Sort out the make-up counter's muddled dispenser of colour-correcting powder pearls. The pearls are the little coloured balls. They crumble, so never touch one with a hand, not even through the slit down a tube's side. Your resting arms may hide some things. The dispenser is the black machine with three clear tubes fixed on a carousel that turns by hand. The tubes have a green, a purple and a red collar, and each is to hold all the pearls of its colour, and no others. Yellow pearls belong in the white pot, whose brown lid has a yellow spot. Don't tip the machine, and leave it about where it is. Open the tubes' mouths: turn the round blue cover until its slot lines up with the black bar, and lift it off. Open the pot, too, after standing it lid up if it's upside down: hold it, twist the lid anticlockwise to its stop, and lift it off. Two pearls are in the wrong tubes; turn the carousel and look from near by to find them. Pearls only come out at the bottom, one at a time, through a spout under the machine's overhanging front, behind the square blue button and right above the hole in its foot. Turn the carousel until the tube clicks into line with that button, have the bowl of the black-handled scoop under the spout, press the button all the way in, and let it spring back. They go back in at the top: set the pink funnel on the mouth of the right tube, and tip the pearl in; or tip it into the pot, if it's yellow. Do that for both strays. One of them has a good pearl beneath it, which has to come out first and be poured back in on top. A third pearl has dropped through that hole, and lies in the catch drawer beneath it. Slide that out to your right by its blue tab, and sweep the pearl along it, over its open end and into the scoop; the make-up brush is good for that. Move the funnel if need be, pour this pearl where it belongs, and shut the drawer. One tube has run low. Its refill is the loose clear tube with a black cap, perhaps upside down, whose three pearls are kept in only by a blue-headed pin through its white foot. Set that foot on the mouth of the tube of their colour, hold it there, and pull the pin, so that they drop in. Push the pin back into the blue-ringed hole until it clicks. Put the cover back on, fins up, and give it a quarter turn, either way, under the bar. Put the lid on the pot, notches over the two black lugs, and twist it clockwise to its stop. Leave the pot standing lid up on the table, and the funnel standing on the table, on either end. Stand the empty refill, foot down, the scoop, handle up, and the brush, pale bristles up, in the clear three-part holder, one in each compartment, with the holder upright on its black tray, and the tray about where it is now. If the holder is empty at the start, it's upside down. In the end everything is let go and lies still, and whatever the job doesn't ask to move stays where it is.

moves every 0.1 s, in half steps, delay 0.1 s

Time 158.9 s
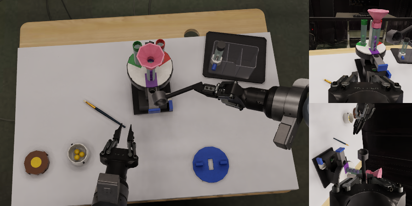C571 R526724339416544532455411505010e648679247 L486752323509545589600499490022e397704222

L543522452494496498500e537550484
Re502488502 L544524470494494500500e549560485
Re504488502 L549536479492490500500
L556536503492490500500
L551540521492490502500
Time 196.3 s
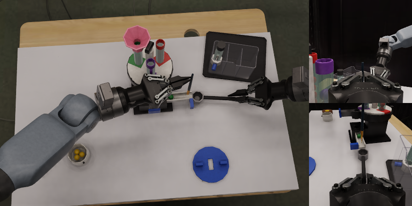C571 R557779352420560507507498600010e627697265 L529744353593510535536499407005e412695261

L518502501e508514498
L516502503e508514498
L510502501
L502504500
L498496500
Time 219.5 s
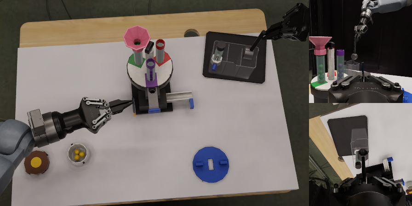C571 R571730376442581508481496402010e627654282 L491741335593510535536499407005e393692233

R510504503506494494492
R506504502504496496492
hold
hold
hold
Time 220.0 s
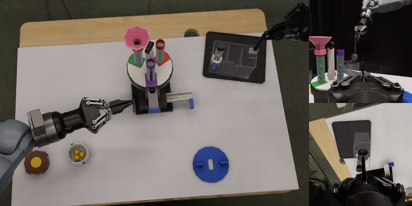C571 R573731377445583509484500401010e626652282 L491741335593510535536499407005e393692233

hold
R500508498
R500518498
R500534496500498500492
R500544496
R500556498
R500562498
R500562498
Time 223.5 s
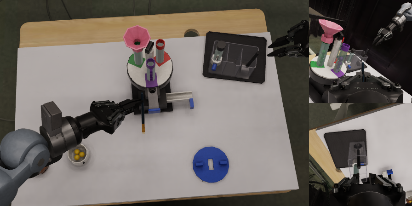C571 R577742371441580508480494402022e629656279 L497735334579535550561461430005e386682226

R464490460491506512500 L517482491486494499496
R455488450487512517500 L510490495478488503496
R461492448487510515500 L516480495484490501496
R459494446487510515500 L516480495484490501496
R451488443485512517500 L516484493478488503496
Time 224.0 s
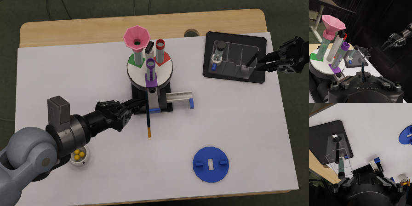C571 R568739359432573506472481406022e637656271 L500733333574544551567451445005e386682227

R461494446485510515500 L516480495484492501496
R457492448487510515500 L516482493484492501496
R455490444485514517500 L514486495478488503496
R459492446485510515500 L518480495484492501496
R459492446485510515500 L516480497484492501496
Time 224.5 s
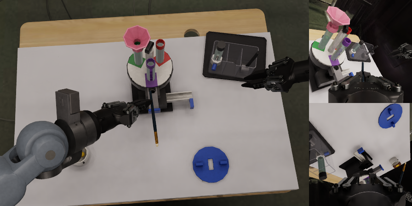C571 R558737347423563506464465413022e644658262 L503730332568555549573443463005e388682231

R455488444485512517500 L512484495478488503496e508486534
R461494446487510515500 L514480497484490501496e506482534
R459492446487510515500 L514484497484490503496
R455488442485512517500 L514488495478488503496
R459492446487510515500 L516482497484490501496
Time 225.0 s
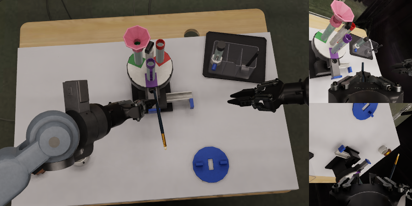C571 R548735335415552509461449423022e649659254 L506727331561566544577439483005e390681239

R459492444487510515500 L508486500488492501496
R455488442485512517500 L506490498490494501496
R461490446485510515500 L504492502492496502496
R459490446487510515500 L502496502e501484512
R459490444485512515500 L498496504e498484504
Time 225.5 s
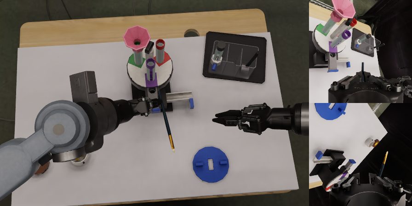C571 R538732322410541513461435435022e652660246 L509725330558571540579438494005e393680245

R461494442485510515500 L496500502
R466492452489508513500e507512476
R472496460489506509500e505512480
R478492471491506510500
R483492477496504508500
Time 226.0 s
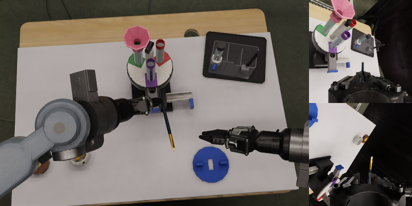C571 R530731311407532518463425446022e654662241 L508724330558571540579439494005e393679245

R487496481496504506500
R489498483496502504500
R493500488 Le496486502
R494498492498502502500 Le496484502
R493498490496504504500
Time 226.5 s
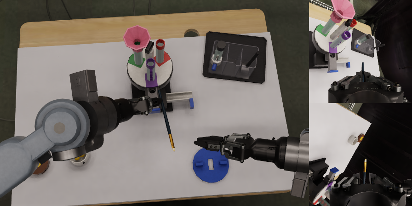C571 R527730308406529519465422448022e654662239 L508724331558571540579439494005e392677245

R491498485496502504500
R493500488496502504500
R494498492
R496500494
hold
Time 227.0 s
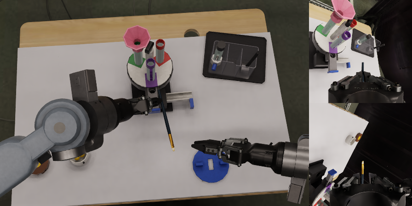C571 R526730306406528520466420451022e654662239 L508724331558571540579439494005e392677246

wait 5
R492502502
R484504503
R470508504
R464510508498498500500
R474508507
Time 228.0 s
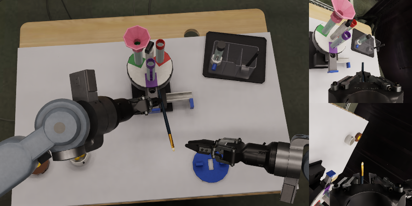C571 R521731306406528520466419452022e653664242 L508724331558571540579439494005e392677246

R480506507
R480504509
R480502507
R486504507
R488504505
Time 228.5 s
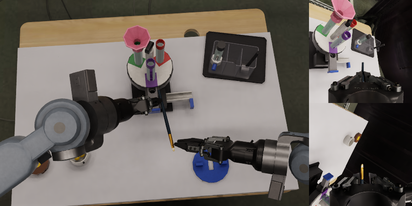C571 R516732307406528519466419452022e651667247 L508724331558571540579439494005e392677246

R492502506
R492502506
R490502505498500500500
R488502505
R492502504
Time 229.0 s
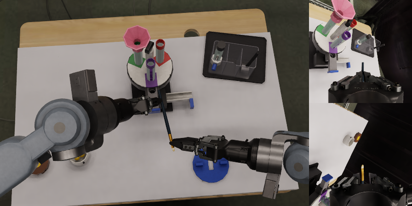C571 R513733308406528519466419453022e650668249 L508724331558571540579439494005e392677246

R496500504500500500478
R500500504500500500479
R500498504502500500489
R498496502502498500495
R498496502500498500495
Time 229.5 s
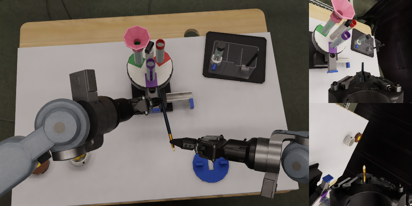C571 R513734309406529519466419453006e649669250 L508724331558571540579438494005e392677246

R498496500500500500495
R498496500
R498496500
R498496500
R498496500
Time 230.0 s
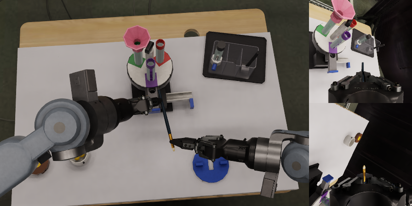C571 R512734309406529519465419453006e649669250 L508724331558571540579439494005e392677246

R498496500
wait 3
L500500500500500500517
L500500500500500500517
L500500500500500500513
R502506502
R502506502
R502504502
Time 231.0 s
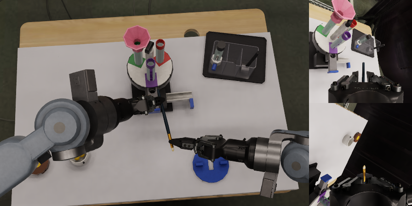C571 R512733308406528519466419453006e649669250 L508724331558571540579439494020e392676245

R502504502
R502504502 L496494496
R502504502 L490488491
R502504502 L481472485
R502504500 L475460481
L479466485
L489476489
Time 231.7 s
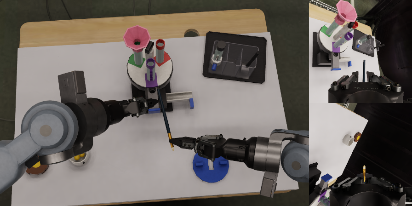C571 R512733309406528519466419453006e649669250 L503720328558571540579439495020e389674241

L496488494
L500492498
L502496498
hold
hold
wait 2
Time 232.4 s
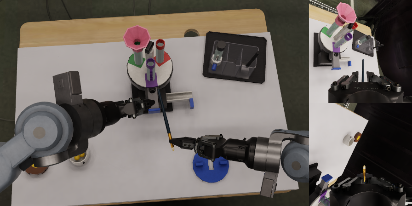C571 R512733309406528519466419453006e649669250 L502718327558571540579439495020e388672240

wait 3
R506498508494502504495
R511498517488506507495
R518496531481512513495
R524494537475516519495
R528496542473518519495
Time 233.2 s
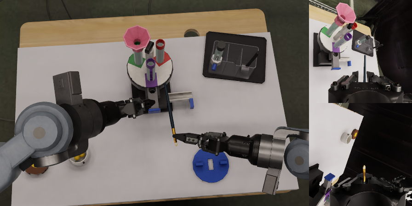C571 R515732313405524522470411465006e649669250 L502717327558571540579439495020e388672240

R528496542471518516495
R526492543473518517495
R528492544473516519495
R528494542473516519495
R528496544473518517495
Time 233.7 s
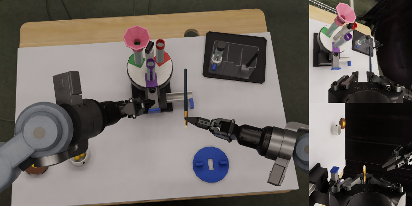C571 R522731323406515532482402494006e649671249 L502717327558571540579439494020e388672240

R524494539473516519495
R526494541473516519495
R526494541473518517495e501512490
R526494541473518517495e503512488
R528492540471516518495
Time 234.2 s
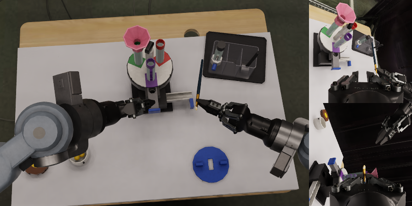C571 R529730334410509543500402522006e649672248 L502717327558571540579439494020e388672240

R528494542473516519495
R528494542473518517495
R526496539473518517495
R526490539473516519495
R526492541473516519495
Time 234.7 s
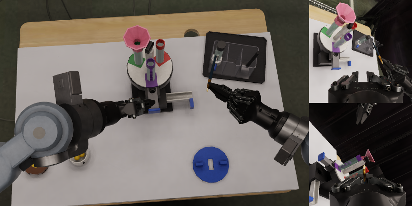C571 R536729344417508555522414545006e649673247 L502717327558571540579439494020e388672240

R528490544473516517495
R528490542473516517495
R528488542475518517495
R528492542475518517495
R526490541473516519495
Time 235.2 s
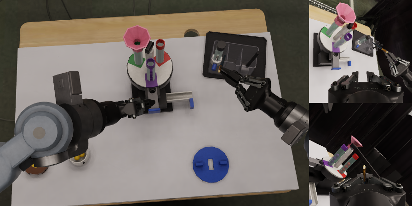C571 R543728355425511565543433561006e650672247 L502717327558571540579439494020e388672240

R526490541473516519495e500506494
R528490544475516517495e500508494
R528494542473518517495
R528492542473518517495
R524488539473516519495
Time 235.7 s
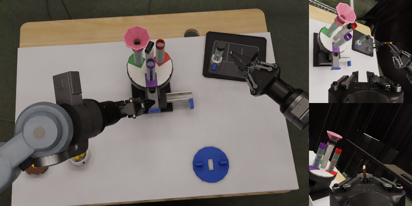C571 R550727365434518573562460567006e650673247 L502717327558571540579439494020e388672240

R526488541473516519495
R524490539477516517495
R515490527485510509495
R509494520488506507495
R511492523487508509495
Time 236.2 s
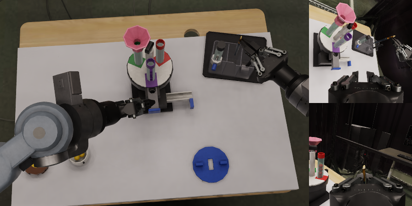C571 R556727373440525576575483564006e649672248 L502717327558571540579439494020e388672240

R513492521489508509495
R509492517492506508495
R507494514492504506495
R505494512494504504495
R507494512494506504495
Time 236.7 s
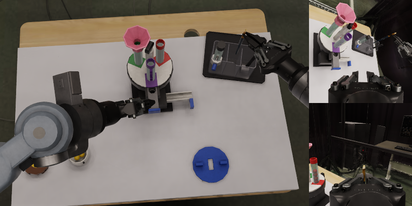C571 R559726377443528577579494561006e649672249 L502717327558571540579439494020e388672240

R505494512494506506495
R505492512494504506495
R504494508
R500494506
R498496502
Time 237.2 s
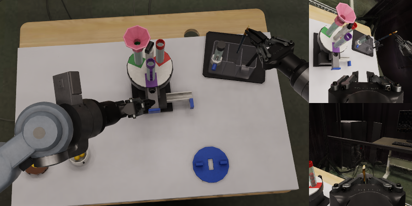C571 R560726379444530577581499559006e649672250 L502717327558571540579439494020e388672240

R500496502
R500496502
R500496502
R500496502
R500496502
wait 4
R498506504
R496514508
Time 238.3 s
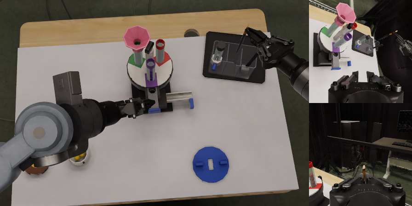C571 R560725380444530577581500559006e648672250 L502717327558571540579439494020e388672240

R496528504
R500542498
R502560496
R502568498
R502570496
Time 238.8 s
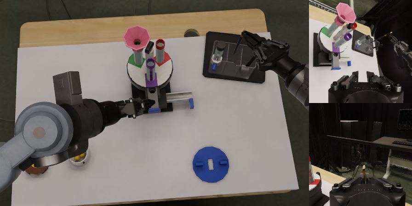C571 R559734381444529577581500559006e646676252 L502717327558571540579439494020e388672240

R502560496
R502548498e490528499
R502540498e492526498
R502532498
R502524498
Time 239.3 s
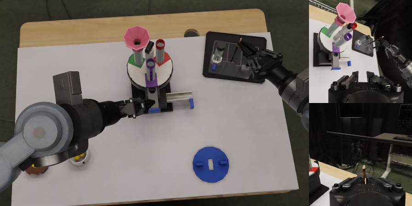C571 R559746381444530577581500559006e644682254 L502717327558571540579439494020e388672240

R500520498
R500520498
R498516496
R500514496
R500516496
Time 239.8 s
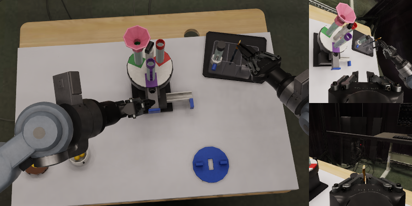C571 R560749381444530577581500558006e642684254 L502717327558571540579439494020e388672240

R498520496
R498516496
R500510496
R500506498
R498506496
